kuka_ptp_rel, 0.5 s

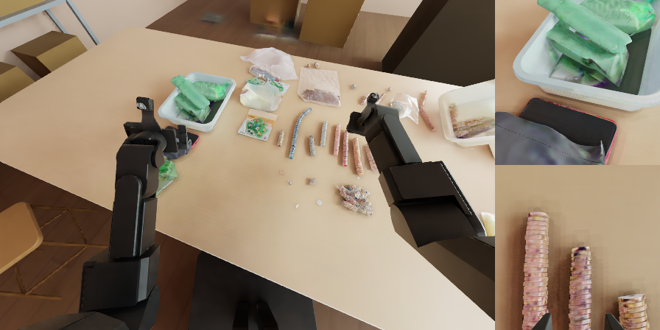R joints -30 25 11 -64 -26 -18 63, 670 -401 64, 47 -16 -87, -33 -95 0, 28. L joints 1 -10 2 114 3 1 -51, 561 265 196, 91 8 -41, 4 -99 -12, 99. Torso joints 60. Base. Camera 218 25 562, 50 0 -86, -1 -100 0

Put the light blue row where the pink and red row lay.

R: PTP_REL {A1 -5.58, A2 -5.46, A3 3.10, A4 4.85, A5 2.80, A6 -2.73, A7 -0.89}
R: GRIP(29.1)
SET_base({forward 0.0, left 0.0, turn_left -0.06})
